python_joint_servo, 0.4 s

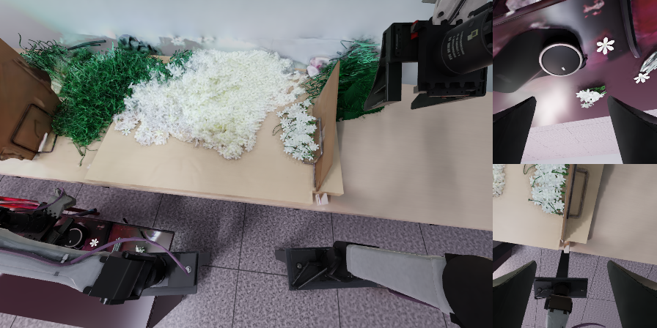R joints -10 86 111 -87 -6 -11, 279 -271 319, 48 1 -88, 3 -100 0, 87. L joints 73 155 102 -38 3 99, 106 677 -161, 4 -2 -100, -44 -90 0, 87. Camera 52 2 564, 41 -3 -91, -3 -100 2
right.servo_j([-0.183, 1.499, 1.932, -1.515, -0.098, -0.184])
right.gripper.move(0.087)
left.servo_j([1.275, 2.697, 1.778, -0.664, 0.045, 1.729])
left.gripper.move(0.087)

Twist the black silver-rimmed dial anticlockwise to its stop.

left.servo_j([1.254, 2.830, 1.917, -0.648, 0.015, 1.749])
